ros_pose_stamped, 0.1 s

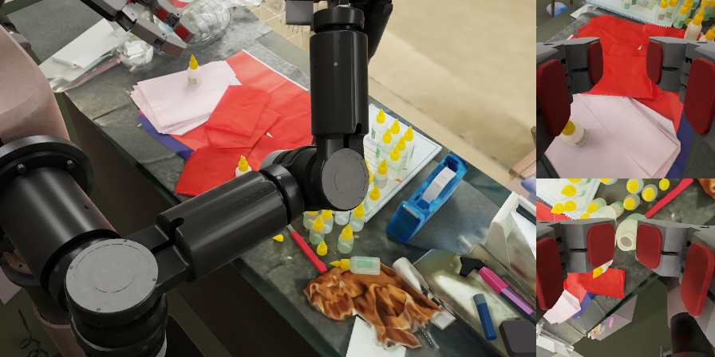R 446 -249 244, 5 23 -97, -80 -58 -18, 15. L 493 242 204, 45 -68 -57, -83 -56 1, 47. Camera -62 -719 986, 42 50 -76, 76 -64 0
right_pose: {position: {x: 0.4456, y: -0.2492, z: 0.2443}, orientation: {x: -0.888, y: 0.445, z: 0.027, w: 0.115}}
right_gripper: {position: 0.0148}
left_pose: {position: {x: 0.4933, y: 0.2417, z: 0.2042}, orientation: {x: 0.783, y: -0.416, z: 0.407, w: 0.221}}
left_gripper: {position: 0.0469}

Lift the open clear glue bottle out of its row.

right_pose: {position: {x: 0.4448, y: -0.2481, z: 0.2377}, orientation: {x: -0.892, y: 0.437, z: 0.029, w: 0.111}}
right_gripper: {position: 0.0142}
left_pose: {position: {x: 0.4931, y: 0.2417, z: 0.2041}, orientation: {x: 0.783, y: -0.416, z: 0.407, w: 0.221}}
left_gripper: {position: 0.0470}
